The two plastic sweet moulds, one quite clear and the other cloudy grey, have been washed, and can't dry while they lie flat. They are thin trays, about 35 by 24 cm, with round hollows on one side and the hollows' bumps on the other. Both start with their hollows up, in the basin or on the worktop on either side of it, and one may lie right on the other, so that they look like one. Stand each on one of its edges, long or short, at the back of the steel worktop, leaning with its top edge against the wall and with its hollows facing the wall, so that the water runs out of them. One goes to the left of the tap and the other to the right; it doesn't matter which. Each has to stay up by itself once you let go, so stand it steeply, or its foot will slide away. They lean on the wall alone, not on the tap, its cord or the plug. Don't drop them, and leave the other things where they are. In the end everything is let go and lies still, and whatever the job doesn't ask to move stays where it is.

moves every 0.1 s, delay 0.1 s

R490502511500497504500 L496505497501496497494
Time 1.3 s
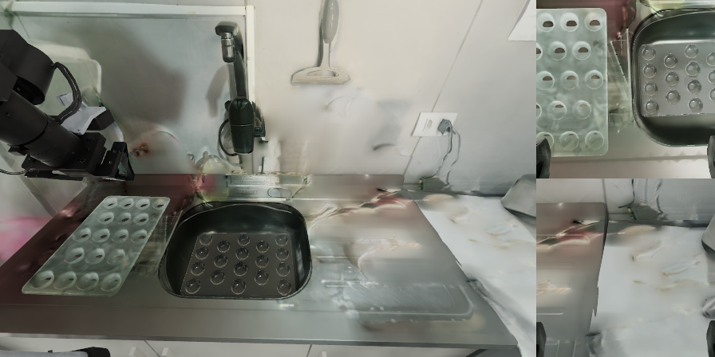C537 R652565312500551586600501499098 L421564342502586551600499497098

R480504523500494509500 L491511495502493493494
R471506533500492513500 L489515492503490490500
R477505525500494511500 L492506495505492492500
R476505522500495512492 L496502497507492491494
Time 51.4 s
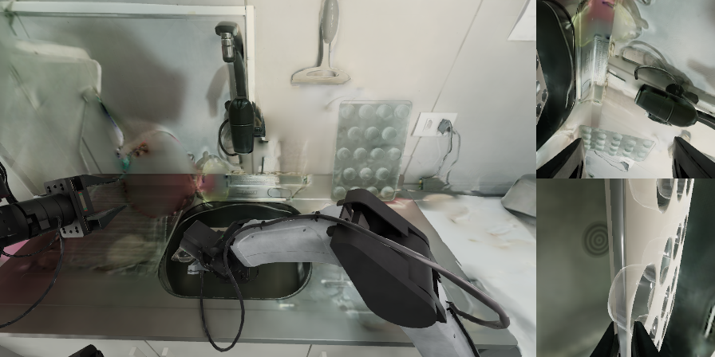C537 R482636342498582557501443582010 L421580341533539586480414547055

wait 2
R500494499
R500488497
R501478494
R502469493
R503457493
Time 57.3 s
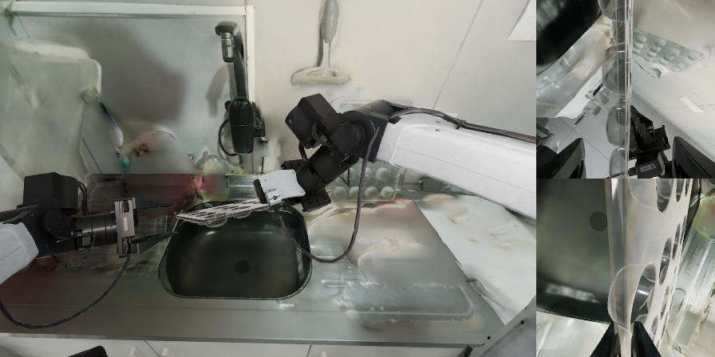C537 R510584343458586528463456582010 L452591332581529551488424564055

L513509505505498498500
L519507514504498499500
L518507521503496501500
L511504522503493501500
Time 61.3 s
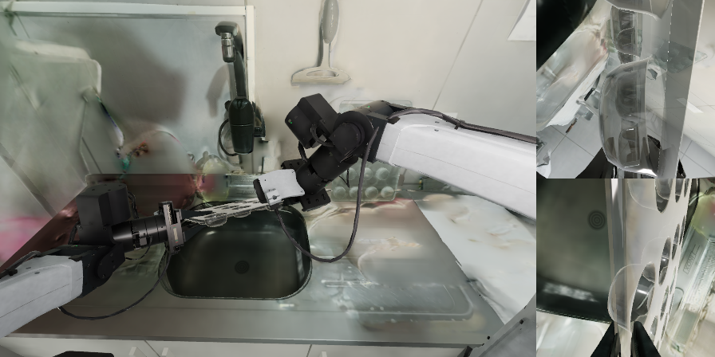C537 R510584343459586529463455581009 L469597341581524553484421560017

R500501498499500500527 L500503499
R500501498499500500527 L500503499
R500501499499500500520 L501500499
R500501499 L506486498501505495490
R500501499 L507479499504506494490
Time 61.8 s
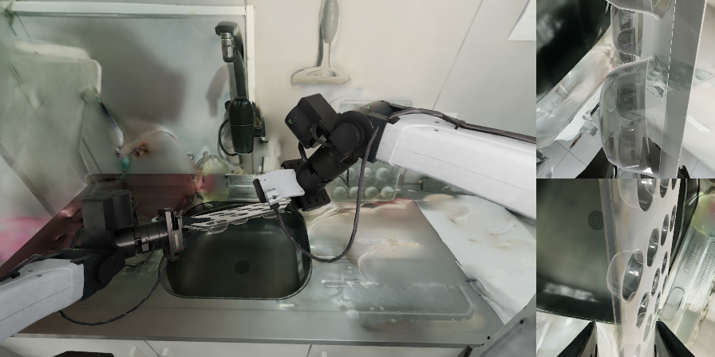C537 R510584343459586529463455582035 L466603341576532557486422562017

R500501498 L508479498504506494490
R503495497500500500508 L507479499504506494490
R505490495500500500508 L506480500504505494490
R511477490500500500511 L499477497503503498490
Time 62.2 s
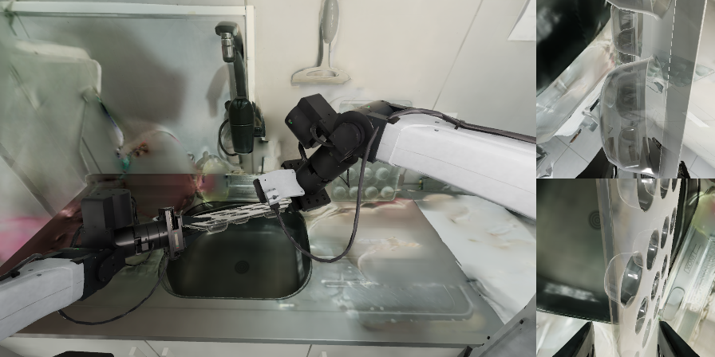C537 R510585343459587529463456582040 L467601341578529555486422561017

R516464486500499500507 L491478494500500501490
R515465487 L490484492498498503490
R517462486501500500536 L488489488497498505490
R518463486500499499536 L488497486494498507490
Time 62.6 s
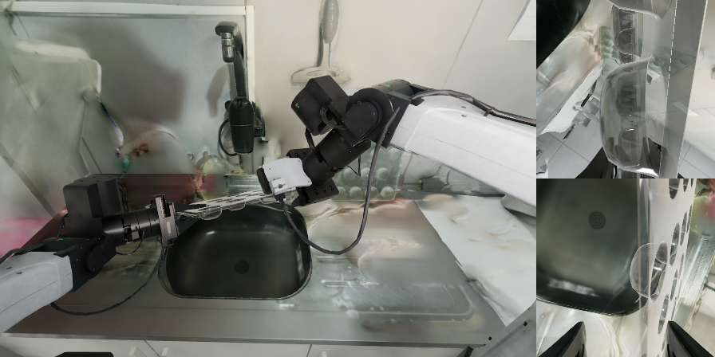C537 R511577341458586529464455582049 L466593342578525557484420558017

R517465488499499499518 L487500487492497507490
R514478491 L484496485492496508490
R510496493497499497500 L480493484492495510490
R507507495496499496500 L475490483491494512490
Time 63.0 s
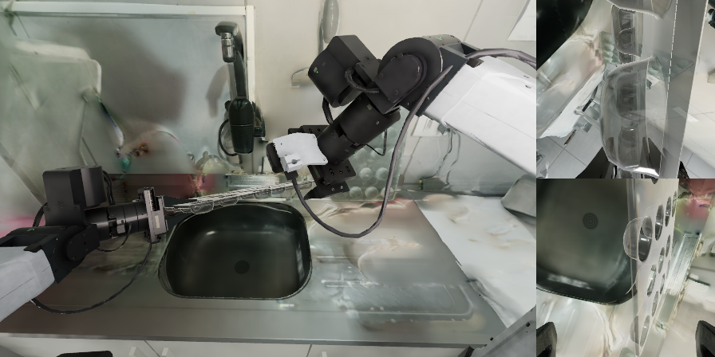C537 R515564338456584531466452581084 L461586340575530559486421559017

R505506498498499497500 L473489483490493514490
R503504500 L471491483488492516490
R502503501 L468494483485491517490
R502503501 L477506485485493513490
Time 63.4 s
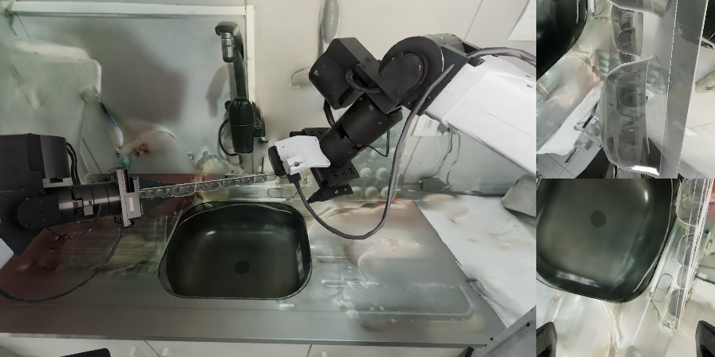C537 R516565337458586529465455582084 L451574338565538565489419558017

R501503502 L475510488484492514490
R500502502 L472510489482491516490
R500502501 L474507492485492514490
R499502501 L471505496486490517490
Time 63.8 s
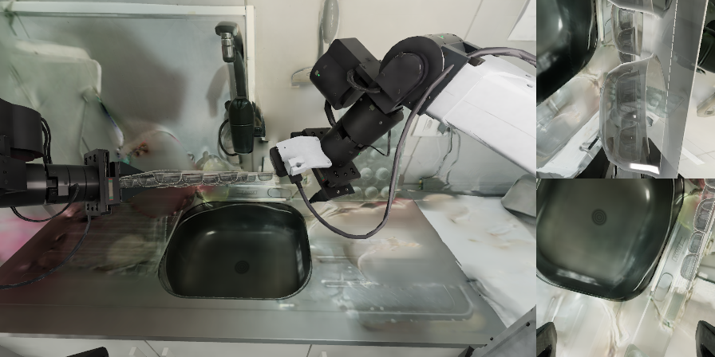C537 R517565337459586529464455581084 L442569339554551567493423564017

R499502501 L469508497484489518490
R499502501 L462508506483487520490
L458509511483486522490
L468515503485489517490
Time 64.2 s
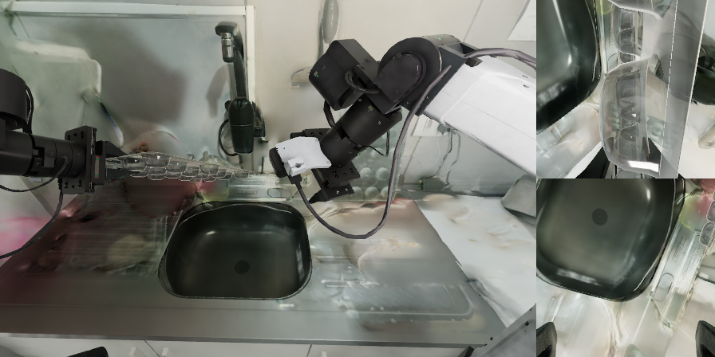C537 R517566337459586529463455582084 L433564343537562569497427568017

L469519504485489517490
L471519504485490516490
L471516508486491516490
L475517508488492514490
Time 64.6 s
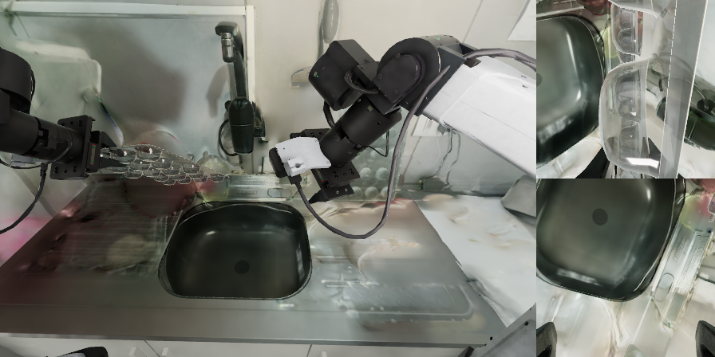C537 R517566337459586529463455582084 L422564348520572567498432573017

L480518503488493513490
L483516501489494511490
L485514500490495510490
L487514498491496509490
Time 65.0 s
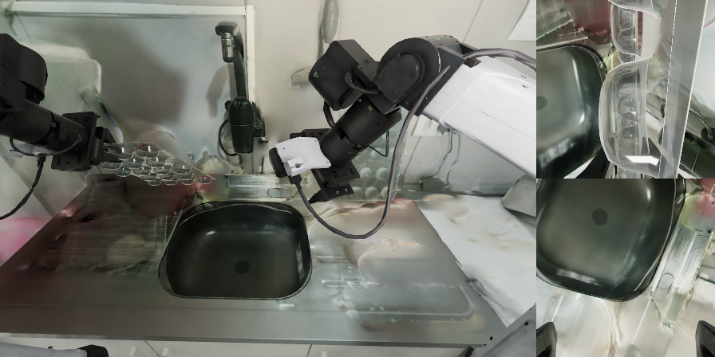C537 R517566337459586529463455582084 L417566353510576564500435576017

L489514496491496508490
L490513496491497507490
L490512497492497507490
L490513497491497507490
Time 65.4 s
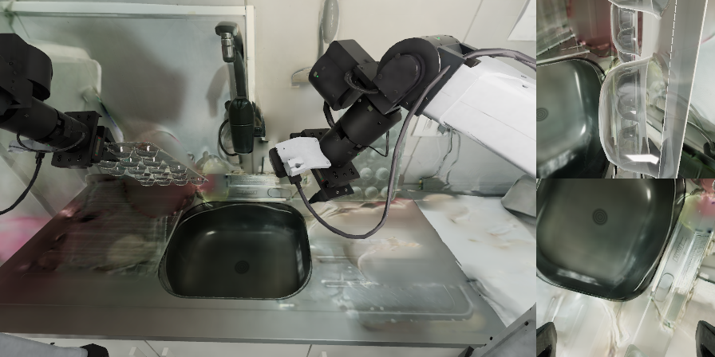C537 R517566337459586529463455582084 L414566355505577563500437577017

L492513495491497506490
L494511493492498505490
L496511491492498504490
L497511490493499504490
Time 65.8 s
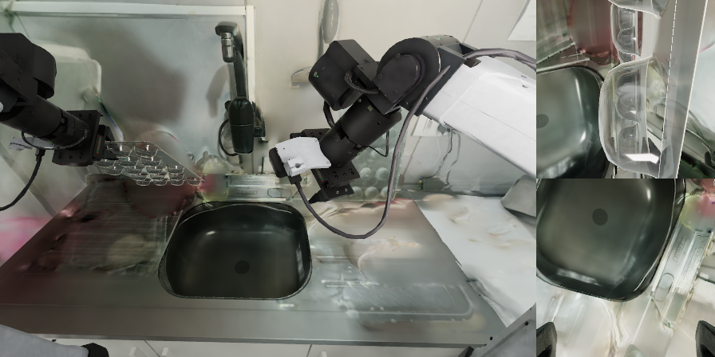C537 R517566337459586529463455582084 L413567357502578562500438578017

L497511490493499504490
L498512489492499504490
L498511490493499503490
L499509492494500502490
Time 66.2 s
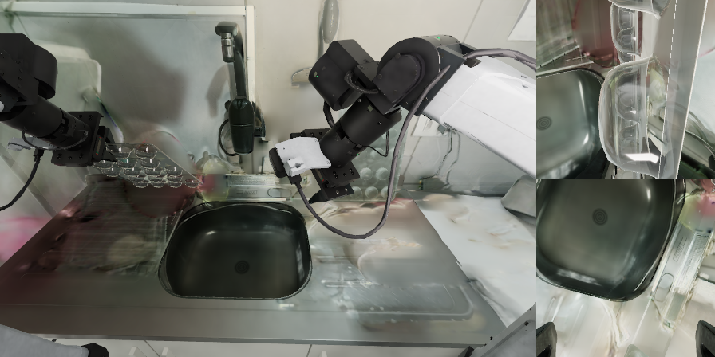C537 R517566337459586529463455582084 L412567356500580560501440580017

L498506495497500501490
L499504498
L500503500
L500503500
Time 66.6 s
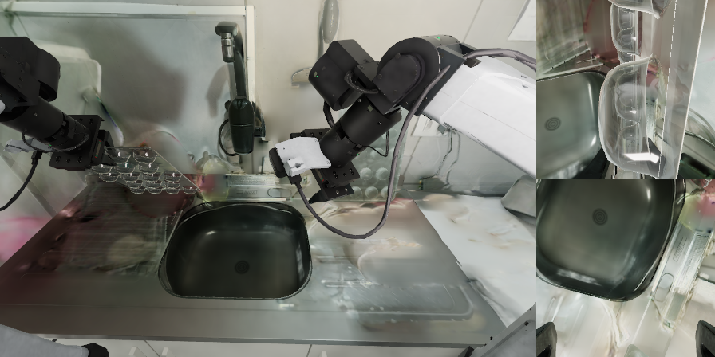C537 R517566337459586529463455582084 L412569354499582558501442582017

L500502500
L500503500
L500502500
hold
